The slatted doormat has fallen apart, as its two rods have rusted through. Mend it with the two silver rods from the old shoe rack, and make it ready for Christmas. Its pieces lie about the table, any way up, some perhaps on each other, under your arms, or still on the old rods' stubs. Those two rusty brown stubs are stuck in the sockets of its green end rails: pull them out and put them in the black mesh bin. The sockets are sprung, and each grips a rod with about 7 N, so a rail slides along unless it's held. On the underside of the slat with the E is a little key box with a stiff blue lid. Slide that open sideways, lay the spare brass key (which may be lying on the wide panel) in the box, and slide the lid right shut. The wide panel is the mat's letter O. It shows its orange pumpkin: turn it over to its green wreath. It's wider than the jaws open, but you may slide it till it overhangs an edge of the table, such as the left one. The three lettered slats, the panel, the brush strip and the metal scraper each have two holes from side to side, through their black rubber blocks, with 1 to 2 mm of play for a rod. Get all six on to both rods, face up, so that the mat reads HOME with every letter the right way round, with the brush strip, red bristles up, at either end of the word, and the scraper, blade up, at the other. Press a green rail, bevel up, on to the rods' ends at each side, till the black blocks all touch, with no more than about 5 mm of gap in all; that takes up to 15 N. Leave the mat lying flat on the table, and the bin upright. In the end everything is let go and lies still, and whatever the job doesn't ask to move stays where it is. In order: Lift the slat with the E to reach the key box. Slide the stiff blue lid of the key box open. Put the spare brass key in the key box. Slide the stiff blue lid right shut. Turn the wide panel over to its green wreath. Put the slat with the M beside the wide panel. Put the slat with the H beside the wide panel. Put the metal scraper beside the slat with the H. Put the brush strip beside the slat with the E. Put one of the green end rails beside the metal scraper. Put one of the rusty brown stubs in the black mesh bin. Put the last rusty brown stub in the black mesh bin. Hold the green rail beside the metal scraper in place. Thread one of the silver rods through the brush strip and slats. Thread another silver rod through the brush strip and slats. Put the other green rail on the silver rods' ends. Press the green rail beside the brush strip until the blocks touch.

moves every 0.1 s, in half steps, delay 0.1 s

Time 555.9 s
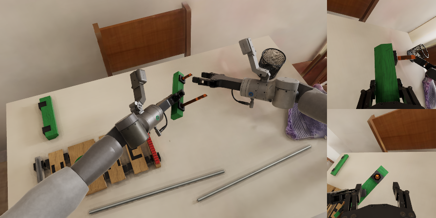C558 R527661380416529546554550568061e620603289 L512675373549544576571429496040e432630260

R486504508500500500467
R484506509500500500479
R488506508500502500495
R491506507
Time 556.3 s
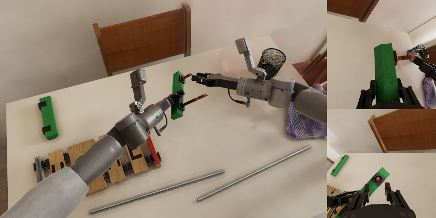C558 R525662381416529546554550568029e618604291 L512675373549544576571429496040e432630260

R491506507
R491506507
R493506507
R495504505
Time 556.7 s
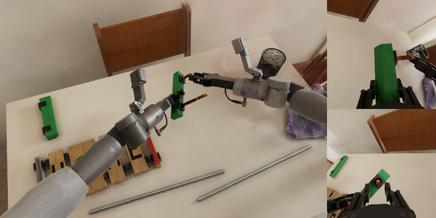C558 R523663382416529546554550568029e617605292 L512675373549544576571429496040e432630260

R495504505
R495504505
R493504505
R495504507
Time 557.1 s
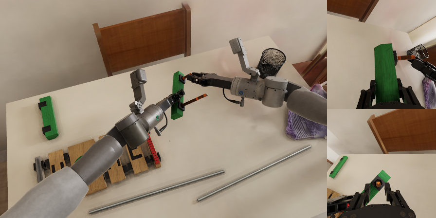C558 R521663383416529546554550568029e616606293 L512675373549544576571429496040e432630260

R495504507
R495504505
R493504505
R493504505
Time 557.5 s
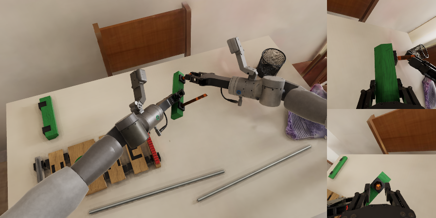C558 R520664384416529546554550568029e614606294 L512675373549544576571429496040e432630260

R493504505
R497502504
hold
hold
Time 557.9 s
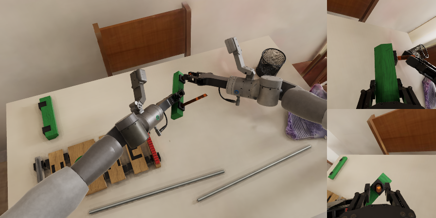C558 R518664384416529546554550568029e613607295 L512675373549544576571429496040e432630260

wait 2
R502502502500500500472
R502502502500500500472
R500500500500500500485
R500500498500500500493
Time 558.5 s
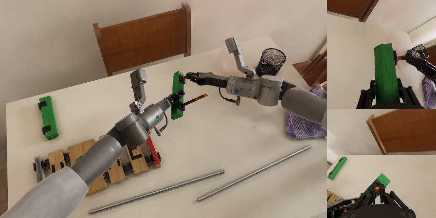C558 R519664385416529546554550568008e613607294 L512675373549544576571429496040e432630260

R500500498500500500494
R500500500500500500494
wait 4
R508490499
R518480499
R525474498
R526470500 L490506500
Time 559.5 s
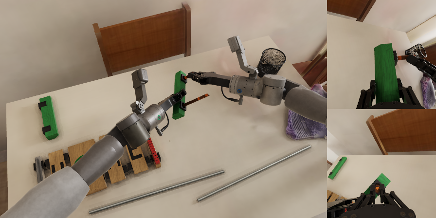C558 R521662384416529546555550567009e615606293 L513674373550543575570429495040e432630260

R526468500 L489506502
R524472500 L496504501
R513482498 L505500497
R502492498 L505500497
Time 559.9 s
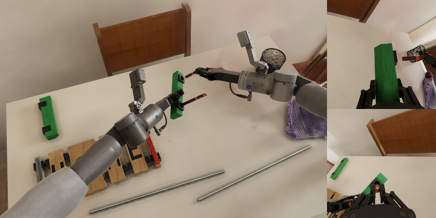C558 R526657384416529546555550567009e618603291 L511675373548544576571429496040e432630260

L504500499
hold
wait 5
R508504512498504498493e498500502
R531514542498514489493e495498505
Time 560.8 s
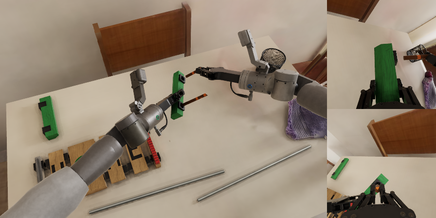C558 R526657384416529546555550567009e618603291 L512675373548544576571429496040e432630260

R565524582495528481493e490498512
R597530608493540472493e485496516
R630528620491548468493e480494519
R654520620490552464493e478492521
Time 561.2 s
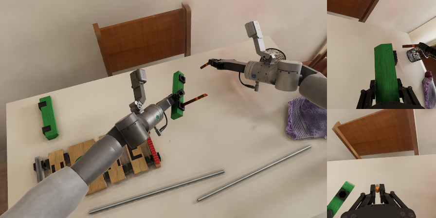C558 R543663402436545562576541549009e616602293 L512675373549544576571429496040e432630260

R674514607488556461493e476492522
R682500586488556463493e476490520
R679490559488554465493e479488519
R664480536489548470493e479488517
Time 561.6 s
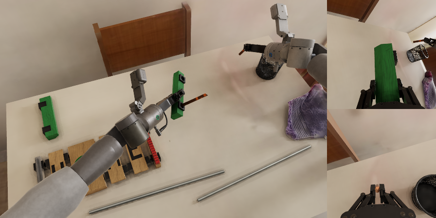C558 R580667421481564574598518510008e612600297 L512675373549544576571429496040e432630260

R635478517490540476493e481490515
R603480505491530482493e486492512
R557486502494518489493e488494508
R520492503499508496493e495498505
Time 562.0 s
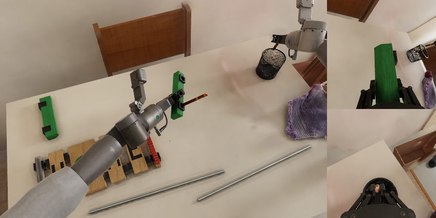C558 R607663424512571570599501483009e609598299 L512675373549544576571429496040e432630260

hold
hold
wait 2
R498514500
R496526499
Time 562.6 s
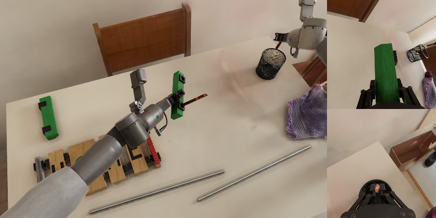C558 R608663425514571570598500481009e608598300 L512675373549544576571429496040e432630260

R494530497
R494528497
R496530497
R498532500
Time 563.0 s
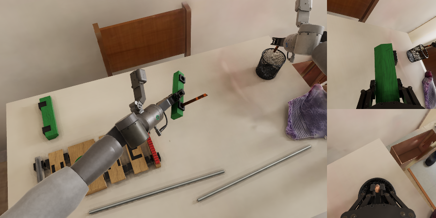C558 R607668424514570570598500481009e607600301 L512675373549544576571429496040e432630260

R500532498
R500528498
R500524498
R500522500
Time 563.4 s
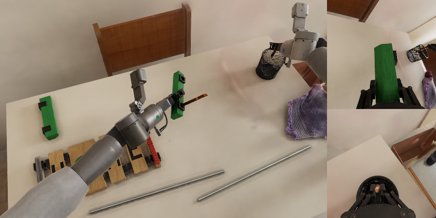C558 R607673424514571570598500481009e605603301 L512675373549544576571429496040e432630260

R500522500
R500520500
R500516498
R500512498
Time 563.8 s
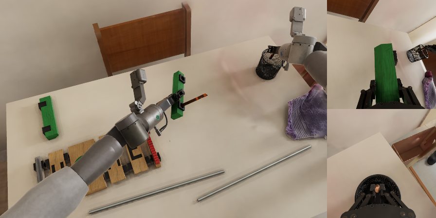C558 R607677424514571569598500481009e604604302 L512675373549544576571429496040e432630260

R500512500
R500512500
R500512500
R500512500
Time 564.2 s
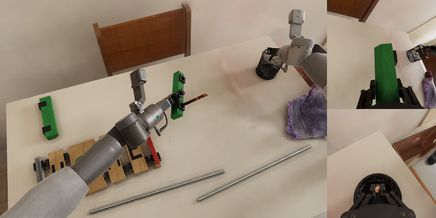C558 R607679424514571569598500481009e603605302 L512675373549544576571429496040e432630260

R500510500
R500510500
R500510500
R500512500
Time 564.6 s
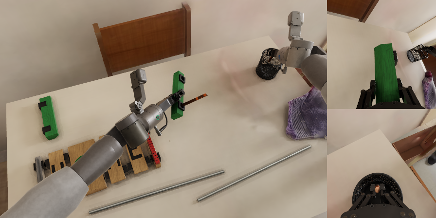C558 R607681424514571569598500481009e602606302 L512675373549544576571429496040e432630260

R500510498
R500510498
R500510500
R498512500
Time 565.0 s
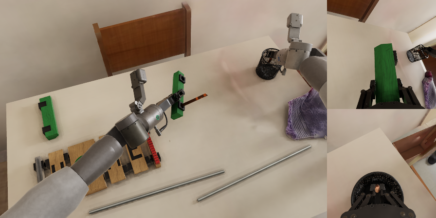C558 R607682424514571569598500481009e602607302 L512675373549544576571429496040e432630260

R500510500
R500506500
hold
hold
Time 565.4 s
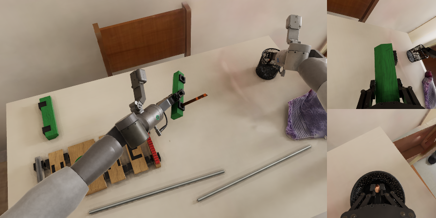C558 R607684424514571569598500481009e601608303 L512675373549544576571429496040e432630260

hold
R500500500500498500515
R500500500500500500515
R502500498500500500511
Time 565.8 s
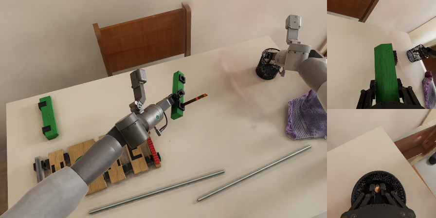C558 R606684424513571570598500481010e601608303 L512675373549544576571429496040e432630260

hold
hold
hold
hold
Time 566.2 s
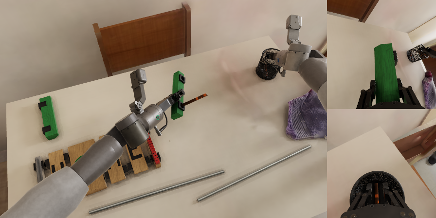C558 R607684424513571569598500481022e601608303 L512675373549544576571429496040e432630260

R500480500
R500460500
R500434502
R497422504
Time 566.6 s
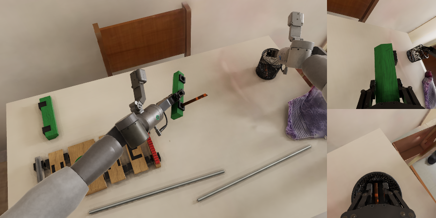C558 R607679424514571569598499481022e604605302 L512675373549544576571429496040e432630260

R497426506
R497438504
R498466502
R500486502
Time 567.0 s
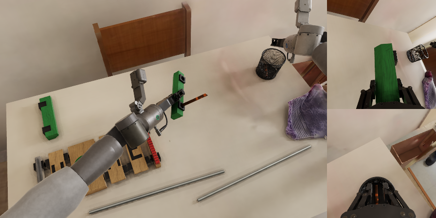C558 R607667424513571569598500481022e607600300 L512675373549544576571429496040e432630260

hold
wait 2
R496500499502498502500e502500498
R485502495503494505500e512500492
R471506489505486507500e521500485
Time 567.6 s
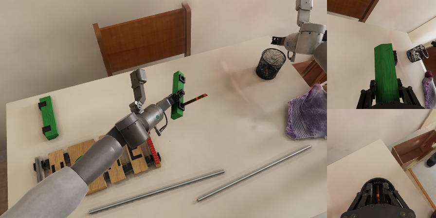C558 R606666424511570570598501483022e609599299 L512675373549544576571429496040e432630260

R455510478507478509500e533498475
R443512466506474513500e540496466
R430512449507468515500e548496459
R417508431509464520500e551494450
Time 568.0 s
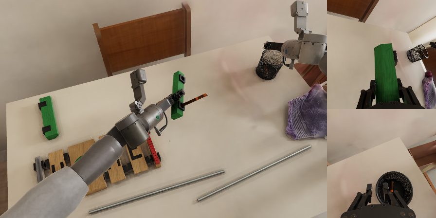C558 R595666419493566575599511500022e616599294 L512675373549544576571429496040e432630260

R406504411506460521500e552490444
R399496393506458523500e551488440
R393488376507458528500e550486435
R394480362505458529500e544486433
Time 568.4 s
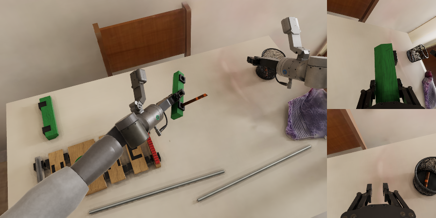C558 R577665404464558573593525526022e625597284 L512675373549544576571429496040e432630260

R398470352505460527500e540484432
R405460354505462527500e534482435
R415456357503466527500e527482440
R429456370504470525500e521484447
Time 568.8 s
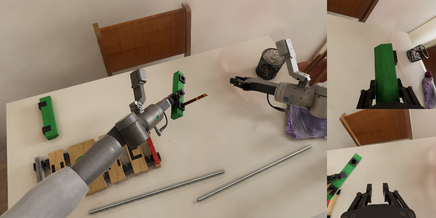C558 R553656371430541558571543556022e634593269 L512675373549544576571429496040e432630260

R444458391504476521500e516486456
R461470418502484514500e510490467
R476482451501490508500e505494481
R491492480e501498492
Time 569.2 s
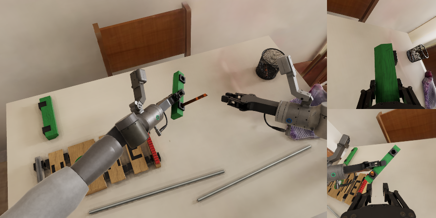C558 R543649352417530548556550566022e637591261 L512675373549544576571429496040e432630260

R499500496
hold
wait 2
R489508502500500500506
R481512507500500500506
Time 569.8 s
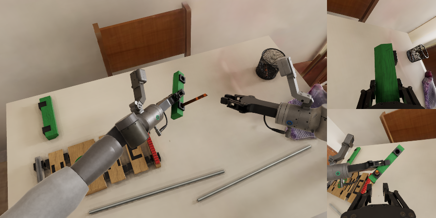C558 R541648350416529546554550567023e637591261 L512675373549544576571429496040e432630260

R476516508
R478518510
R483514507
R483514507
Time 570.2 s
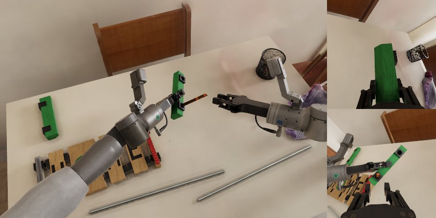C558 R536650351416529546554550568027e636592265 L512675373549544576571429496040e432630260

R482514509
R483514507
R485514507
R485512507
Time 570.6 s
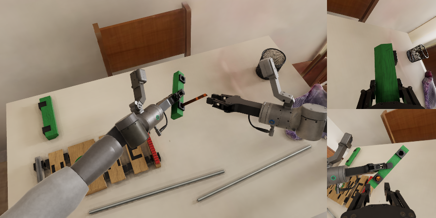C558 R532652353416529546554550568027e634594269 L512675373549544576571429496040e432630260

R487512506
R489510506
R491510505
R491508505
